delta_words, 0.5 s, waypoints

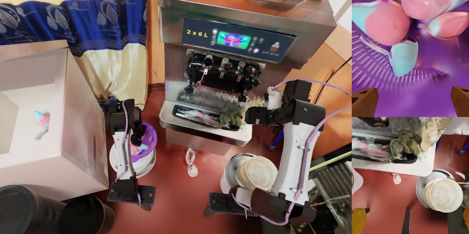R 351 576 359, 6 87 48, 99 -1 -10, 94. L -198 1030 482, 2 100 -4, 18 3 98, 74. Camera 890, 2 85 53, 100 -2 0

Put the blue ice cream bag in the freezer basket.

R right 0 L down 68 near 11 tipnear 8 ccw 5 tipleft 8 close 1
